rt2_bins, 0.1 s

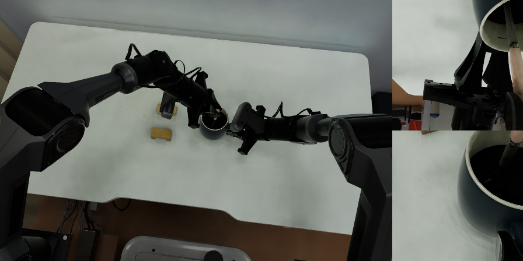R 371 -102 61, 20 66 -73, 95 -31 -2, 18. L 379 -45 156, -4 -65 -76, 100 -4 -2, 11. Camera 81 -30 848, 33 4 -94, 12 -99 0

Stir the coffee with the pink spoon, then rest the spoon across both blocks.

0 128 128 128 128 128 128 255 133 131 128 128 128 129 255
